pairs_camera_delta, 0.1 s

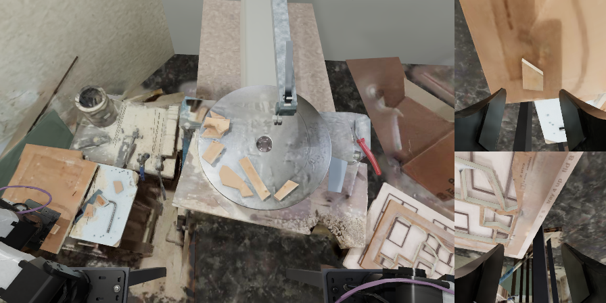R 596 412 907, 3 32 95, -23 92 -31, 70. L -557 237 990, -40 13 91, 43 -85 30, 66. Camera 738, 0 -32 -95

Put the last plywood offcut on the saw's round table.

R: position x=+0 y=+0 z=+0 rotation rx=+0.0 ry=-0.1 rz=+0.0 grip=+1 | L: position x=-3 y=-1 z=+3 rotation rx=+0.7 ry=-0.4 rz=+0.6 grip=-1
